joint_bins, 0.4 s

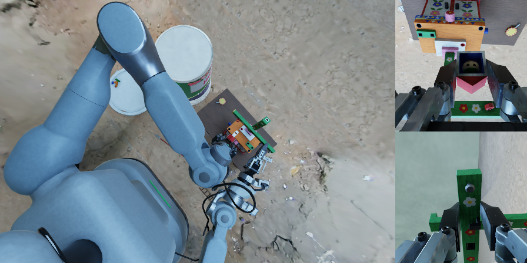R joints -77 57 7 119 111 17 0, 500 -116 450, 96 30 -1, 0 -2 -100, 22. L joints -38 -72 77 -117 23 18 81, 417 -14 432, 47 4 -88, -9 100 -1, 30. Camera 274 3 1205, 9 11 -99, 77 -64 0

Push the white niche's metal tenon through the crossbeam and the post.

128 128 128 128 128 128 128 0 112 114 137 137 112 128 116 1
